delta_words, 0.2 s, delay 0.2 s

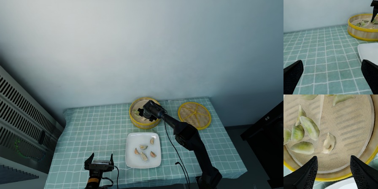R 12 853 521, -7 96 26, 87 19 -46, 55. L -245 801 237, 1 34 94, 100 9 -4, 99. Camera 953, -2 75 66, 100 3 0

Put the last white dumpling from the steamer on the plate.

R left 7 up 7 away 11 tipaway 1 tipleft 2 open 1 L right 0
